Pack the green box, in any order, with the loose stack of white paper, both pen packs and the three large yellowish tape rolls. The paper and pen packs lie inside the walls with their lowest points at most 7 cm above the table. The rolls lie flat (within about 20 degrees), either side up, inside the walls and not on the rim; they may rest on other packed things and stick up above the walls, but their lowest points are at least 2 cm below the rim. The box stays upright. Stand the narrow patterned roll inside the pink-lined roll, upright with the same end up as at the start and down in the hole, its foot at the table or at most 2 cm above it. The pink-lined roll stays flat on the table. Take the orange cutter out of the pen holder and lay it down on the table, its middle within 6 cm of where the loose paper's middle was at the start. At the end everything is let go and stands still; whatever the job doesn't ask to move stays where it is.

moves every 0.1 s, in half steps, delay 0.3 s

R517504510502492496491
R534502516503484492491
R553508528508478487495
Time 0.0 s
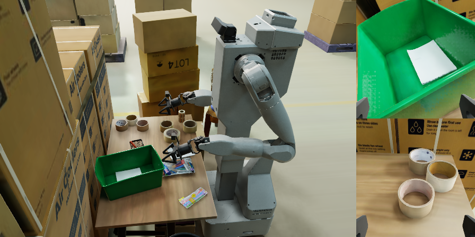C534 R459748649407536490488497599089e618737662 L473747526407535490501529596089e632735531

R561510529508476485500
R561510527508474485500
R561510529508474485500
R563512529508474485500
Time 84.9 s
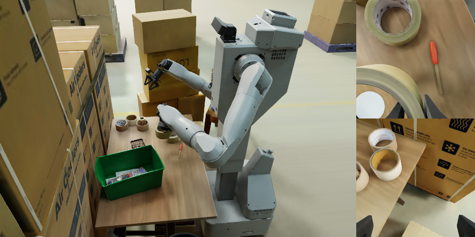C534 R434734704435565461449500586079e561741684 L480745582514591540595499469020e535694471

L448488446500486502490
L446488446500484502490
L448494446500484500490
L448498446500484500490e500476486
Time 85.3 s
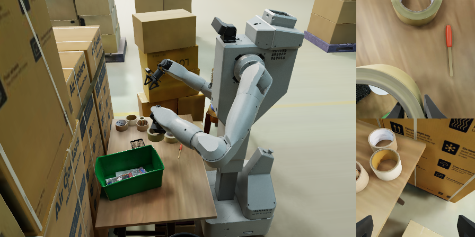C534 R434734704435565461449500586079e561741684 L470742572509591541598499479020e536690468

L446498446500486502490e497476488
L442494441498486502490
L442494443498484502490
L446498448500484502490
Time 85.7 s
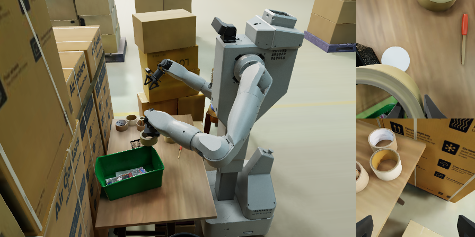C534 R434734704435565461449500586079e561741684 L461741562505591542599499490019e537687465

L448500446500486500490
L446500446500486502490
L444498445500484502490
L446498448500486500490
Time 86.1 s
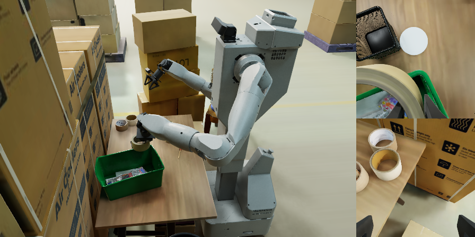C534 R434734704435565461449500586079e561741684 L450741551501591542600499500019e537685464

L446498448500486502490e486484500
L444496447500486502490e486482500
L442492447500486502490
L444492447500484502490
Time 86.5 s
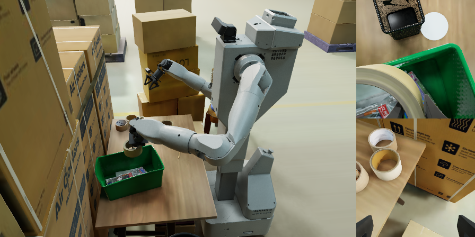C534 R434734704435565461449500586079e561741684 L440741540496591542599499511019e536684464

L445496450500486502490
L447500452500486500490
L450502458500488500490
L452506460500488502490
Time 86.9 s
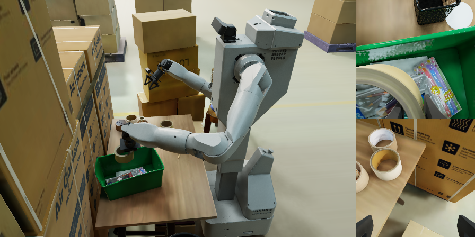C534 R434734704435565461449500586079e561741684 L430741529492591541598499522019e533682465

L461518467502490502490
L467528472502490500490
L476540481500492500490
L481548486
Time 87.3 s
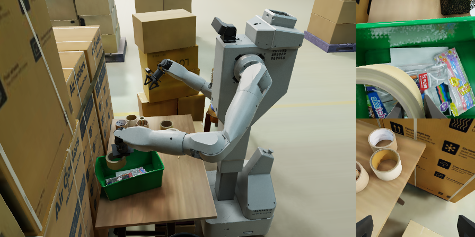C534 R434734704435565461449500586079e561741684 L421742520488591539595500530019e530682467

L491558493500498500490
L496568500500496500490
L500570500e494514513
L504570502e492512513
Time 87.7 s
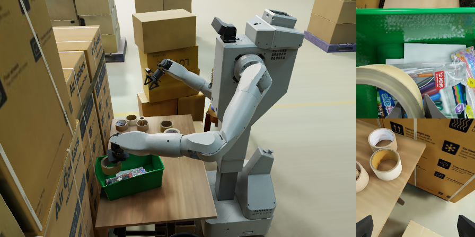C534 R434734704435565461449500586079e561741684 L415748516485591539594501535019e528684470

L502558500
L490540499
L492538499
L498542502
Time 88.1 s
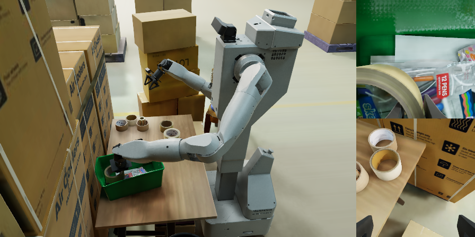C534 R434734704435565461449500586079e561741684 L417764516486591539593499536019e528688472

L500536502
L500526500
L500516500498500500518
L500508498498500500518
